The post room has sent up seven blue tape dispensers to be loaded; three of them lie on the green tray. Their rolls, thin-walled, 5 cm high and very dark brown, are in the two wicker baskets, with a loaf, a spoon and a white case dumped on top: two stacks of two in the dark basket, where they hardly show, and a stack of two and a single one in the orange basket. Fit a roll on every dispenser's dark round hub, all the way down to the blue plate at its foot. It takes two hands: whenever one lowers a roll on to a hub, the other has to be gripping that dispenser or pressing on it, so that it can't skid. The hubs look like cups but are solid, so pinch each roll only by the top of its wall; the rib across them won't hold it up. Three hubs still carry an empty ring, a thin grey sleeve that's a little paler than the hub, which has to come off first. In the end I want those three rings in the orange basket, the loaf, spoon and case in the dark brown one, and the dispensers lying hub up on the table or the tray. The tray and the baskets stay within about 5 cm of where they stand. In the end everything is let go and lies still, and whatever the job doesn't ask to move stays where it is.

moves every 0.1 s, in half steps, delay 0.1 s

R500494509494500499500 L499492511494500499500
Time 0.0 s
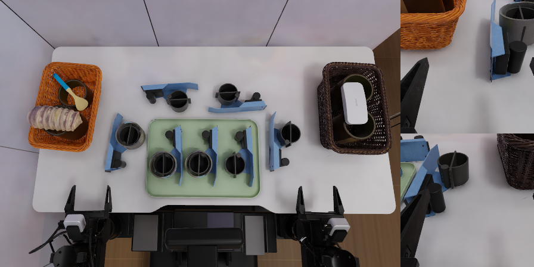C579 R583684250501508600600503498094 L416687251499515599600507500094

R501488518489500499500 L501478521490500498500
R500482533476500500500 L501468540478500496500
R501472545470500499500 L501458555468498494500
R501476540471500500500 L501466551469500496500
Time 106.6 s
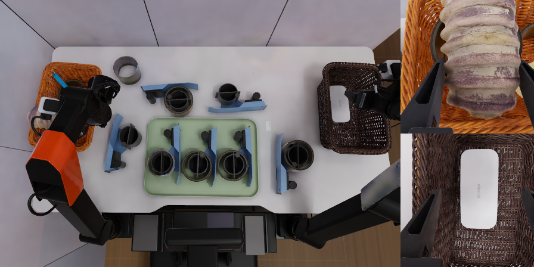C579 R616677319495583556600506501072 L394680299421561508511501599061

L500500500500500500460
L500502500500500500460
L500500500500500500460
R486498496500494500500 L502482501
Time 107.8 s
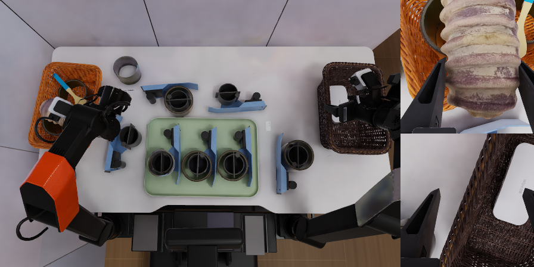C579 R597676310479584550594502535076 L406676299427562530541503591059

R427492466497466497500 L555494486505540498490
R428492465497466497500 L557494487505540498490
R428492465499466497500 L557494487503540497490
R428492465499466497500 L557494487503542497490
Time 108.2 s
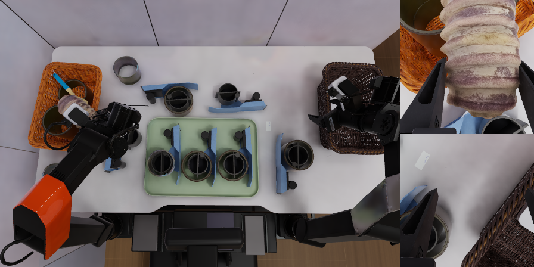C579 R583674304470585543582501557079 L416676297438562549564503577059

R428492465499464497500 L556494489505540498490
R427494466499464497506 L555496486505540498490
R429494467499466497506 L557496487503540497490
R427492466500466496505 L555496486503540497490
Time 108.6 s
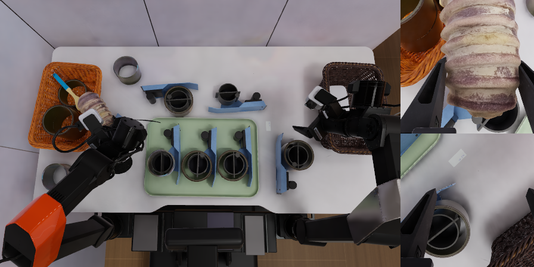C579 R570674298463587533566500575082 L427677296454562564583503556059

R430492465500464496500 L556496489503540497490
R429490467500464496500 L555498486503540497490
R431492468499466497500 L555498486503538497490
R431494468500464496500 L555496486503538497490
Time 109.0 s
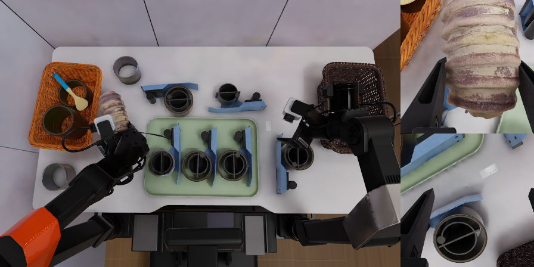C579 R556672291458588523547499588086 L438678294474562574595503532059

R431496468498464495500 L556496489502540496490
R438496471497468497505 L554498488502540496490
R443498476499472497505 L552498487503538497490
R452498480499476497500 L552500487503538499490
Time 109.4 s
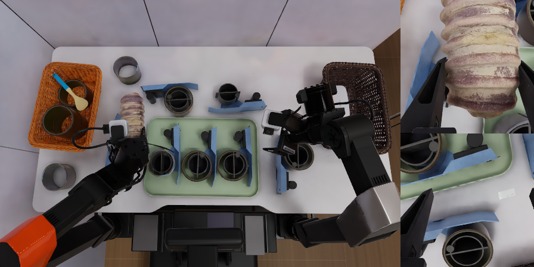C579 R544671285455589513525499597089 L449678292495563578600502504059

R460498481499480497500 L554498488503538499490
R469500486499484497500 L554500488501538498490
R473500487499486497500 L554500488501540498490
R476500489499488497500 L554500488501538498490
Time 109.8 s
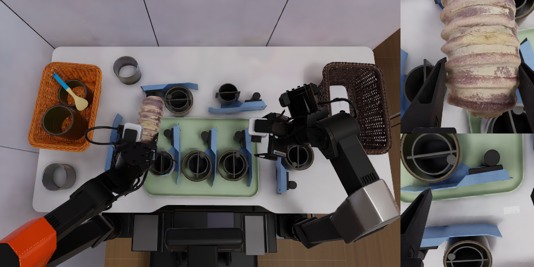C579 R536670282455589507513499599090 L460679290517563576597502477059

R480500491499490497500 L553500489501538498490
R484502492499492497500 L556502489501538498490
R485502493501492498500 L553506489501538498490
R485502493501492498500 L553510489500538500490
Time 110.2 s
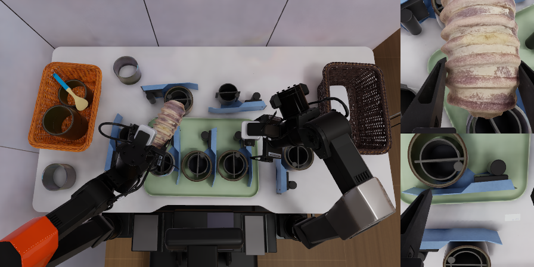C579 R533670280456590503507499600090 L471678288538562569587500451059

R485500493501492498500 L551510490499536502490
R487500494498492499500 L553508491499536502490
R487500494498494499500 L554506492500538500490
R492502498 L555506495500538500490
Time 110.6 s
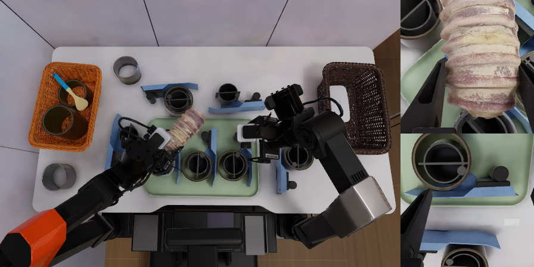C579 R531670279456590501502499600090 L481680284556563555570500429059

R495502497 L553508496500536500490
L553510496499536502490
L552512493499536502490
L552514493499536502490
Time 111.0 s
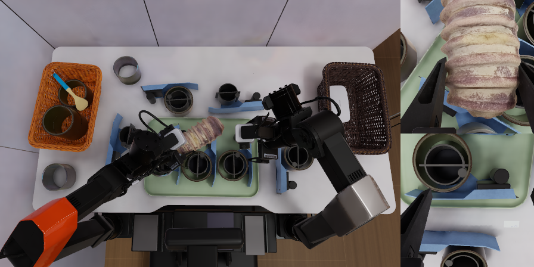C579 R530670279456590501501499600090 L492679282569561538548500412059

L552514493499536502490
L549514494498532504490
L544514496497528503490
L537514495497524501490
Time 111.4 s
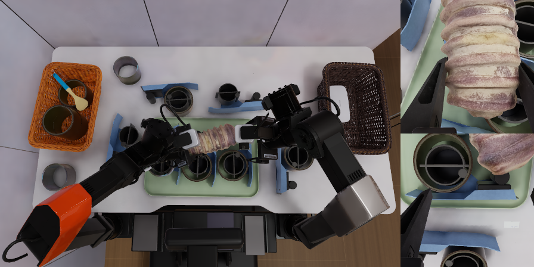C579 R530670279456590501500499600090 L501680281576561521526501404059

L530512496499522502490
L526512497499518502490
L524508496499514502490
L520508494499512502490
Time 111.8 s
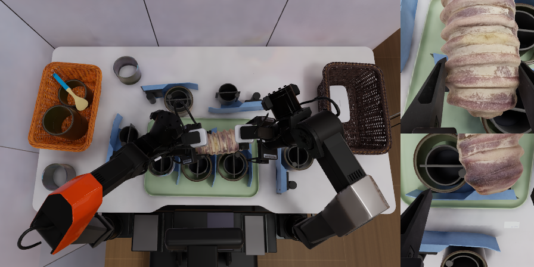C579 R530670279456590501500499600090 L506681280578562511513501401059

L519506493497512501490
L518506495497512501490
L518506495499512502490
L518506495499512502490
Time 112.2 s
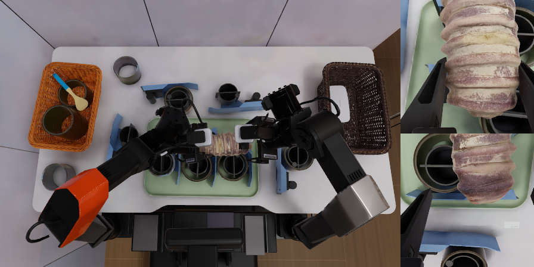C579 R530670279456590501501499600090 L509681279578562504506500400059

L518506495500510500490
L511506496500506500490
L506506496
L503502497
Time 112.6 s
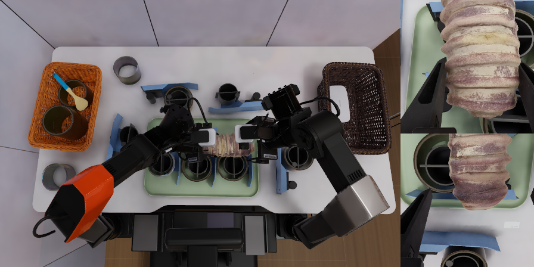C579 R530670279456590501501499600090 L511682279578562501501500400059

L503500497
L502502496
L503502497
L503502497
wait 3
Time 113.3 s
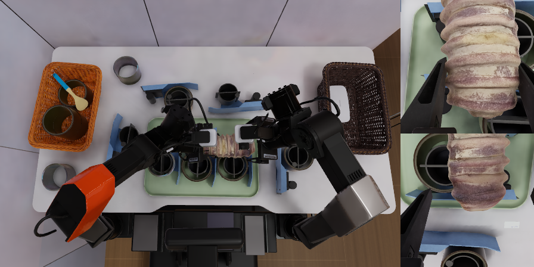C579 R530670279456590501501500600090 L511682279578562500500500400059

hold
R497510501
R493522501
R492528498
R493528497
R495522497
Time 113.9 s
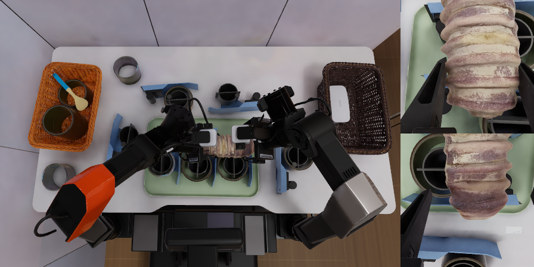C579 R528674279456590500501500600090 L512682279578562500500500400059

R496520500
R496516500
R496514500
R496514500
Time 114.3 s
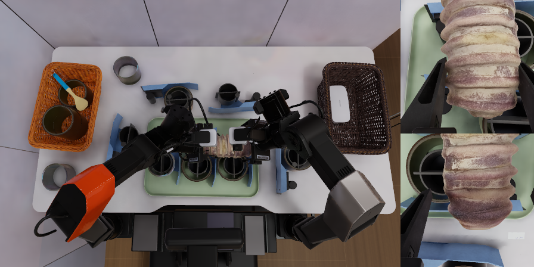C579 R527678279456590500501500600090 L512682279578562500500500400059

R497514501
R498514499
R498512499
R498506499503500499460
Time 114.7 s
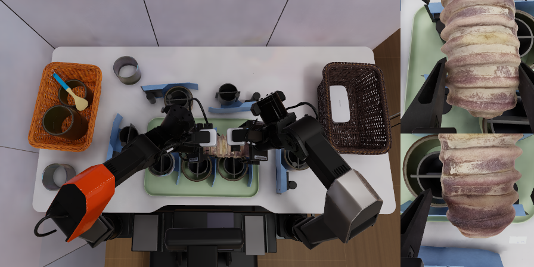C579 R526681279456590500500500600090 L512682279578562500500500400059

R500500500503500499460
R500498500500500500460
R499498502500500500460
R501500503500500500460
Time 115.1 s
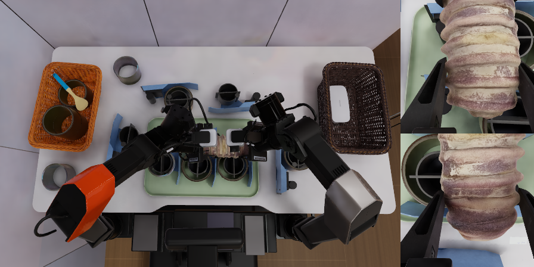C579 R526681279457590501501500600064 L512682279578562500500500400059

R502500501500500500460
hold
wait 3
L498500499500500500532
L498500499500500500532
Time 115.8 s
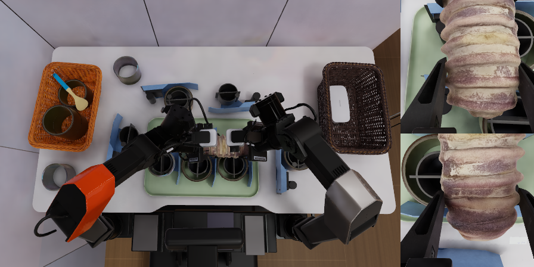C579 R526681279457590501501500600064 L512682279578562500500500400061

L500500500500500500526
L500498500500500500507
hold
hold
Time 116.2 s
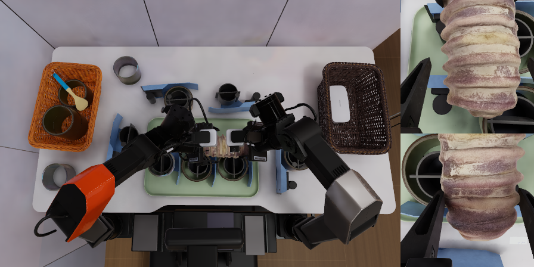C579 R526681279457590501501500600064 L512682279578562500500500400089

hold
L489494499
L478490501
L460482501
L446470503
R510498502500506500490 L437466504
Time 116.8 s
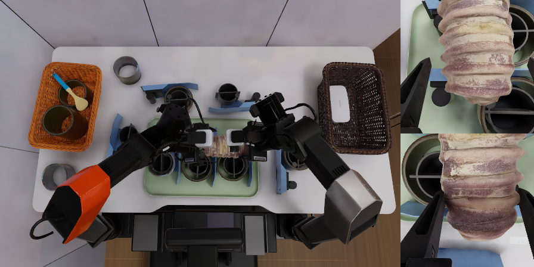C579 R526681279457590501501500600064 L508681278578562498498499400089

R522498506500512500490 L437464504
R544494514500524500490 L438478515497484501500
R561490520500532500490 L437490526495470502500
R573488523500536500490 L436498530495462502494
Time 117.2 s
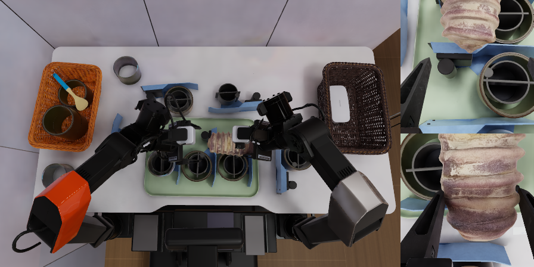C579 R532681281457590504511501599064 L497677279578563502504497400089

R573488523500538500490 L433496531495462502494
R574488521501538498490 L433494531495462502493
R572488520501538498490 L432496532495460502500
R572488520501538498490 L432498532497460503495
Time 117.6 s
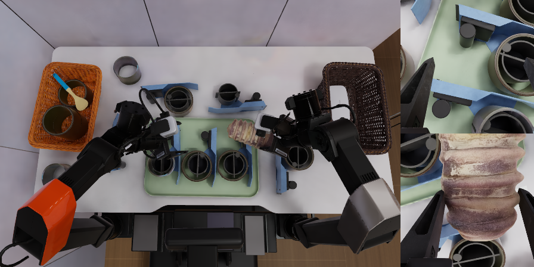C579 R546679285460591514536501593064 L484678285573566517530492405082

R572488520500538500490 L431498530496462505500
R572490520500538500490 L433496531495462502494
R573490518500538500490 L433498531493462501500
R572490520499538497490 L431500530494462504494
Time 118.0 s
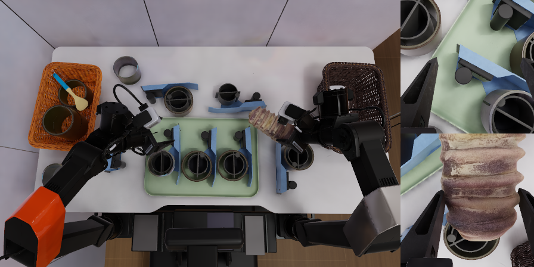C579 R560677289466591523559501581064 L472679291565569532553489416075

R574490521499538497490 L431500530494460504500
R573490523501536498490 L432502528492460503494
R574490521500538500490 L432502528492462503500
R572492520498538499490 L431504530491462505494
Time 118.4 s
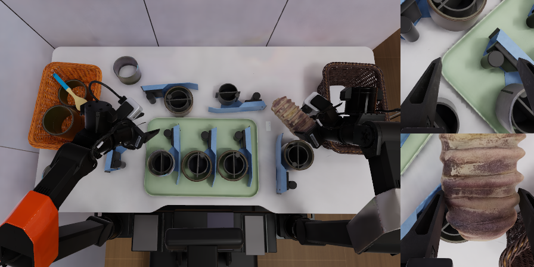C579 R574675293474591531577501563064 L460679297553572544574486434068

R574492521498538499490 L431504530491460505500
R573492523498538499490 L433502531492460503495
R575494524498538499490 L433504531492462503500
R573494523498536499490 L433506531491462505494
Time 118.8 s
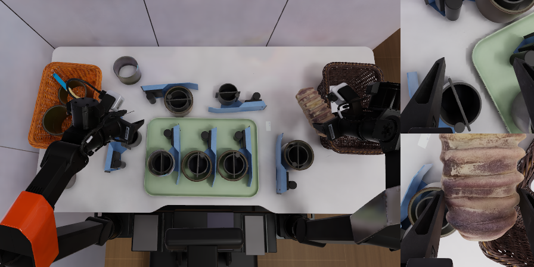C579 R588673297483592536591501541064 L447680302538576552589485457062

R573494523498536499490 L433508531491462505500
R573494523498538499490 L433510531491462505494
R576494522498538499490 L432510532489460504500
R576494522498536499490 L433510531489462504494
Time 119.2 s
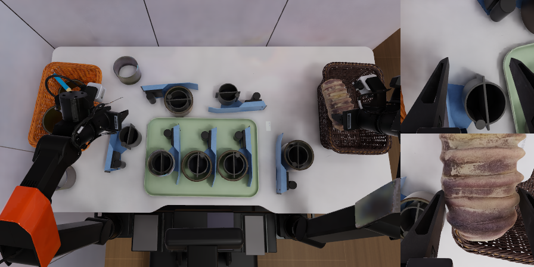C579 R602671301493592538599501516064 L434681308522580556597486482055

R575494524496536498490 L433512531489462504500
R570500524496538498490 L433514531489462504495
R570506524498538499490 L432514532489462504500
R558516518498532499490 L432514532489462504494
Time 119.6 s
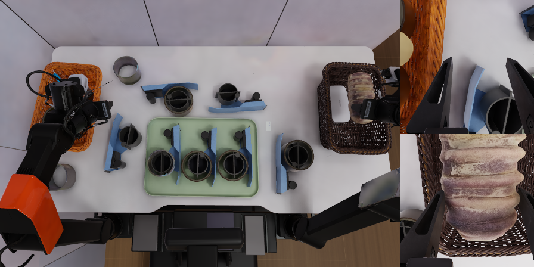C579 R615669305504593538600500490064 L422681313505584555599488509048

R546524515498526499490 L433514531489462504500
R530540512500514500490 L433514531488462503494
R524550509 L433516531488462503500
R512556499 L437516530489464504495
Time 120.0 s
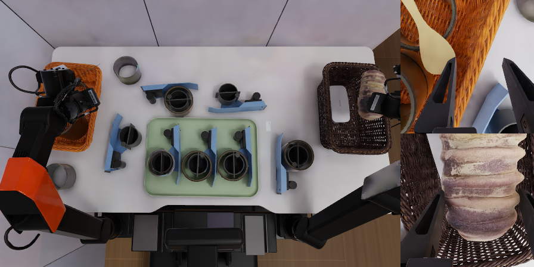C579 R623675308510593537597500476064 L410682318489587549593492535041

R504552495 L442518526490468502500
R502544496 L452518522490474502500
R502540496 L456516519490476502500
R501534498 L466514517493480501500
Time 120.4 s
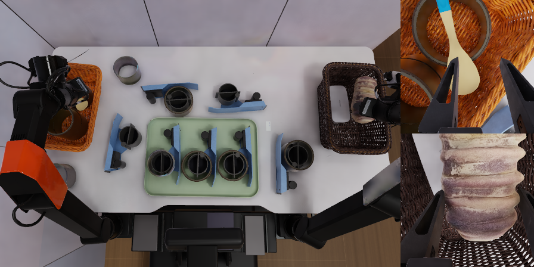C579 R625685308509593536597500475063 L400683323478588541585496553037

R501528498 L469514514495484502500
R501522498 L473512510495488502500
R500518500 L476510509496488500500
R500516500 L479510508496488500495
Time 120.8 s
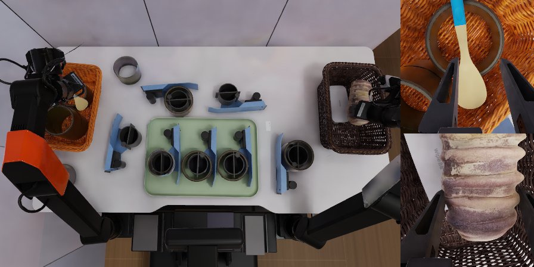C579 R625690308509593536597500475063 L395683325474589537579498561037

R500514500 L481510507496490500495
R500514500 L483508508496492500500
R500514500 L481508507497490501500
R500512500 L481508507497490501500
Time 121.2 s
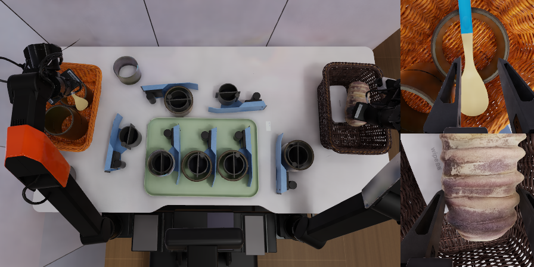C579 R625693308509593536597500475063 L392684326471590534575499566033

R500510500 L483508503497492501500
R500504500 L488508503
L493506501
L496504500
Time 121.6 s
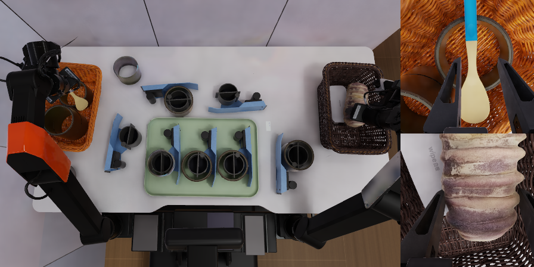C579 R625695308509593536597500475063 L390684327470590532573500568033

L496502500
L496504498
L496502498
L496502500
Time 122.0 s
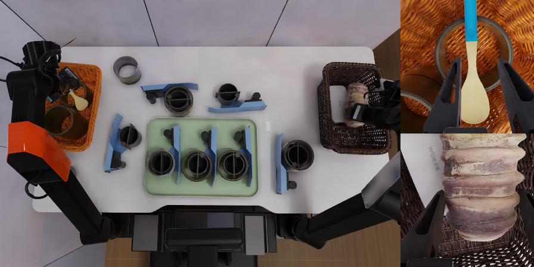C579 R625695308509593536597500475063 L390684327470590532573500569033

hold
hold
hold
hold
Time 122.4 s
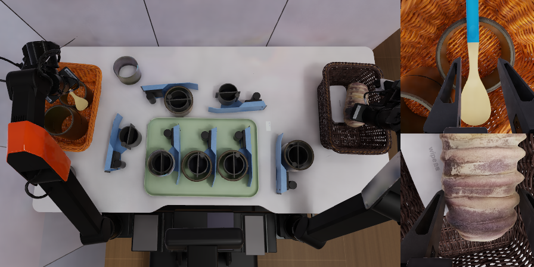C579 R625695308509593536597500475063 L390685327469590531572500569033

R500500500498500499514
R500500500500500500513
R500502500500500500511
hold
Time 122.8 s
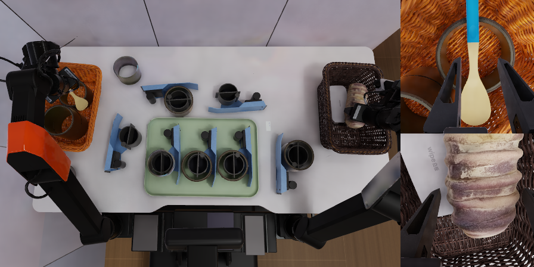C579 R625695308510593536597499475074 L390685327469590531572500569033

hold
hold
hold
R500486500 L499510497498498499500
R500472500 L497522497
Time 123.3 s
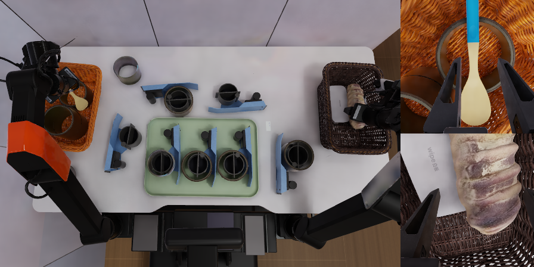C579 R625695308510593536597499475075 L390685327469590531572500569033

R502452501 L495526496496498498500
R502444501 L498520495
R501446503 L499512497
R501464503 L501508498
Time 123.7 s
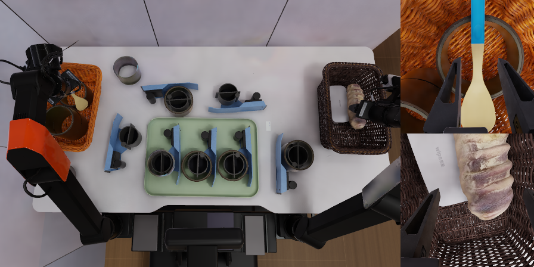C579 R624686307510593536597499475075 L389689327469591529571502570033

R501474503 L501508498
R500478500 L500506500
R502480501 L500504500
R502490501 L500504500
